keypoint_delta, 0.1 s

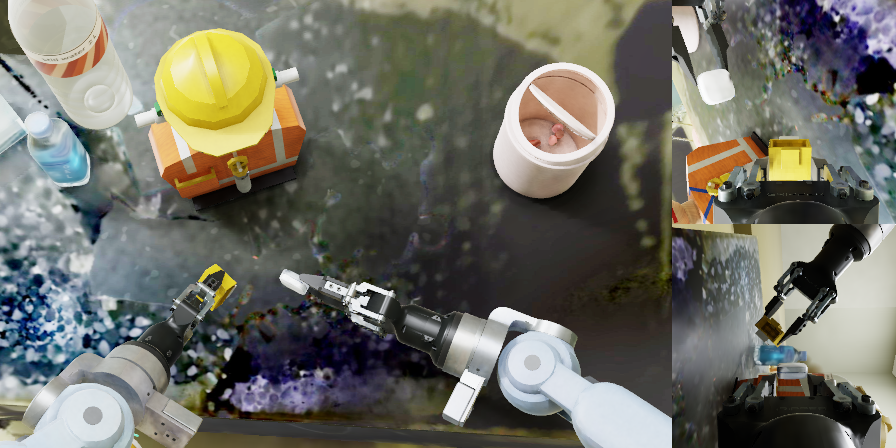R -33 1098 276, -91 9 40, -8 -100 4, 34. L -158 1136 283, 32 66 68, -50 72 -47, 43. Camera 1231, 0 95 31, 100 0 0

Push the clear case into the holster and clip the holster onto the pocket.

R500500500497466501503534499 L512515489537430548487487504
